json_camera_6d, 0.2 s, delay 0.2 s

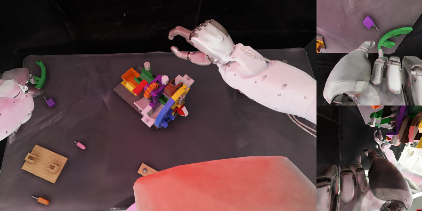R 41 -181 646, -81 -17 56, 20 82 53, 21, tips -45 -79 197, -43 -107 196, -25 -78 97, -5 -81 91, 14 -87 81. L -443 -69 806, -7 19 98, -66 -75 9, 25, tips -46 78 195, -45 112 196, -27 76 99, -5 79 94, 13 84 84. Camera 803, 0 -37 -93
{"right": {"position": [0.041, -0.181, 0.646], "rotation": [0.549, -0.548, 0.631, 0.204, 0.820, 0.535], "gripper": 0.021, "thumb": [-0.045, -0.079, 0.197], "index": [-0.043, -0.107, 0.196], "middle": [-0.025, -0.078, 0.097], "ring": [-0.005, -0.081, 0.091], "little": [0.014, -0.087, 0.081]}, "left": {"position": [-0.443, -0.069, 0.806], "rotation": [-0.752, 0.635, -0.177, -0.655, -0.749, 0.094], "gripper": 0.025, "thumb": [-0.046, 0.078, 0.195], "index": [-0.045, 0.112, 0.196], "middle": [-0.027, 0.076, 0.099], "ring": [-0.005, 0.079, 0.094], "little": [0.013, 0.084, 0.084]}}

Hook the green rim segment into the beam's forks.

{"right": {"position": [0.041, -0.181, 0.646], "rotation": [0.549, -0.547, 0.632, 0.203, 0.820, 0.535], "gripper": 0.024, "thumb": [-0.045, -0.080, 0.197], "index": [-0.043, -0.106, 0.196], "middle": [-0.025, -0.078, 0.096], "ring": [-0.005, -0.081, 0.091], "little": [0.014, -0.087, 0.081]}, "left": {"position": [-0.486, -0.060, 0.852], "rotation": [-0.671, 0.720, -0.178, -0.735, -0.677, 0.031], "gripper": 0.025, "thumb": [-0.046, 0.078, 0.195], "index": [-0.045, 0.112, 0.196], "middle": [-0.026, 0.076, 0.099], "ring": [-0.005, 0.079, 0.094], "little": [0.013, 0.084, 0.084]}}
